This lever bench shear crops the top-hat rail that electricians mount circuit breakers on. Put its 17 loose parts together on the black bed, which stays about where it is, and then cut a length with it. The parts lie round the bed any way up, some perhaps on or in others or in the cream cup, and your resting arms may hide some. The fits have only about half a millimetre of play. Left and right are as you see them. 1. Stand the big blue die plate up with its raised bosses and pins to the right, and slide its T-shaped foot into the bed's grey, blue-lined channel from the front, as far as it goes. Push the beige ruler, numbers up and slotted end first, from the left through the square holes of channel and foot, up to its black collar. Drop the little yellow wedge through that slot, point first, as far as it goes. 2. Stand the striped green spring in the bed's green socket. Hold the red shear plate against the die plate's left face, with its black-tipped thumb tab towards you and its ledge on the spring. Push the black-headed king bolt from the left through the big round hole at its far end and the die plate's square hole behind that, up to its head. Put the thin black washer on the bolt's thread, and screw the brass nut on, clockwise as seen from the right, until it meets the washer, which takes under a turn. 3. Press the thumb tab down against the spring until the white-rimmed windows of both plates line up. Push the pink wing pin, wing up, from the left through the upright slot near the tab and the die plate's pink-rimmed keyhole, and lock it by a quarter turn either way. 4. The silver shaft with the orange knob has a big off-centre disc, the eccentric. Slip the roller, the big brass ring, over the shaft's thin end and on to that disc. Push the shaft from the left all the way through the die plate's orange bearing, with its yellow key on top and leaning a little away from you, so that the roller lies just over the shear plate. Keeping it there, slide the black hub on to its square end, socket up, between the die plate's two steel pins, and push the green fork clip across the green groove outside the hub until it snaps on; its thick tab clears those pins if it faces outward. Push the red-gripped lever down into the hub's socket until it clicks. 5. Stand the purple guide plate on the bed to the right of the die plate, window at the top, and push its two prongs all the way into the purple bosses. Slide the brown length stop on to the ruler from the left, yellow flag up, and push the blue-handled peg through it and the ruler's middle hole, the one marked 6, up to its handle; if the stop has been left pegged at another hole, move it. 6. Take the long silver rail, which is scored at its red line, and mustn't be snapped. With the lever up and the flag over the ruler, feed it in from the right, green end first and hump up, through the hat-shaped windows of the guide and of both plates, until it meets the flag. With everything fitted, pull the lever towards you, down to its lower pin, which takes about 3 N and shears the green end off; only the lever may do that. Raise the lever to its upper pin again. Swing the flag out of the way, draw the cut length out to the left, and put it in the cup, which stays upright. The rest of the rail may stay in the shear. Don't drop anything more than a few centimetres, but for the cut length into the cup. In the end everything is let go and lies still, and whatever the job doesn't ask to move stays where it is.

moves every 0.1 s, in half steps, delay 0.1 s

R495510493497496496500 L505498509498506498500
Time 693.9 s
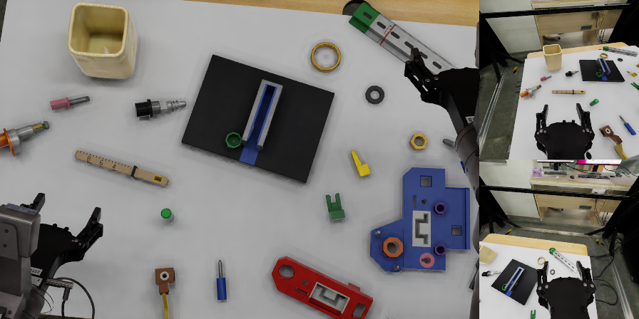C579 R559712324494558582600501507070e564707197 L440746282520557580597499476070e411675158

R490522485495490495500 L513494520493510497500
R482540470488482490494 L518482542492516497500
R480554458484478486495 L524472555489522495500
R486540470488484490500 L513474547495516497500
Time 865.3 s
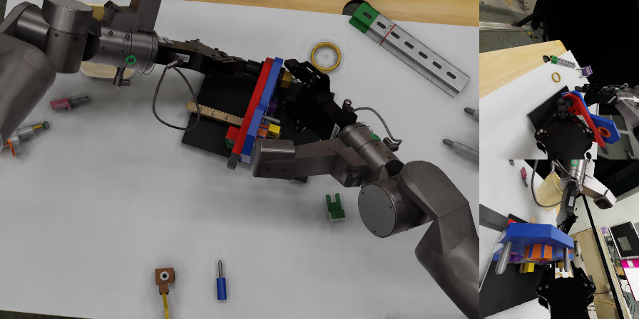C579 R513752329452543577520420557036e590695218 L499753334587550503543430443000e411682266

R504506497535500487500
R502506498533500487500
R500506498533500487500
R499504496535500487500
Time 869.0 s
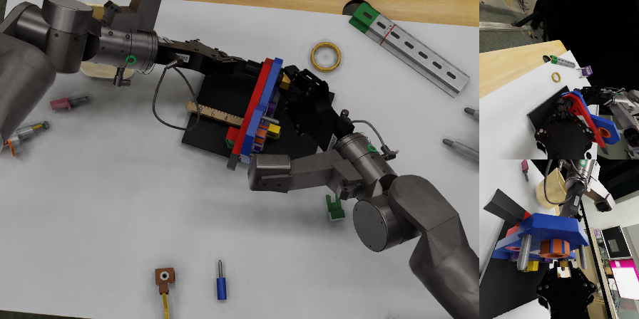C579 R513754328452545575520422559026e589695218 L499753334587550503543430443000e411682266

R498496500467500511500
R498496500467498513500
R498496500465498513500
R498496500465500511500
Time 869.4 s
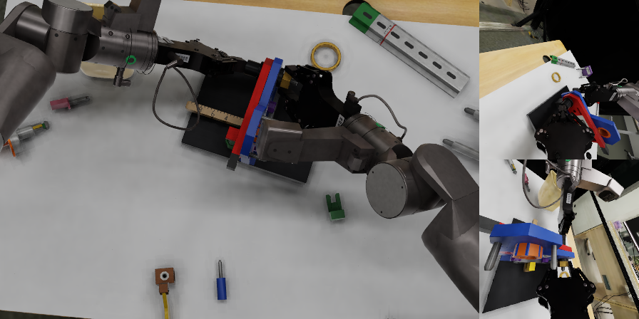C579 R513754328448559562526442577026e590694221 L499753334587550503543430443000e411682266

R498496500467500511500
R498496500467498513500
R498498502465498513500
R496498503465500513500
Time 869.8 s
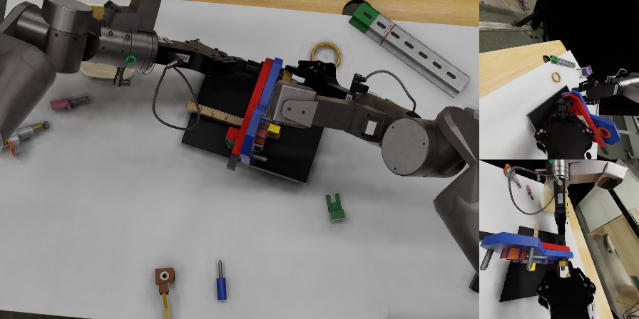C579 R513754327442568546530465589025e589692227 L499753334587550503543430443000e411682266

R496496503465500513500
R496496503465500513500
R496496503465500511500
R496496503465500511500
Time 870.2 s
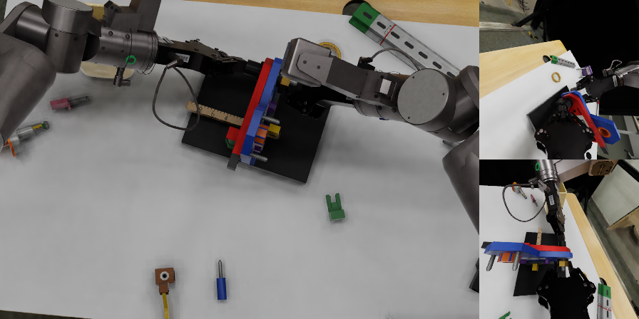C579 R513754327436572528532492594025e585691235 L499753334587550503543430443000e411682266

R496496503465500513500
R496496503465500513500
R496496501465500513500
R496496503464500513500
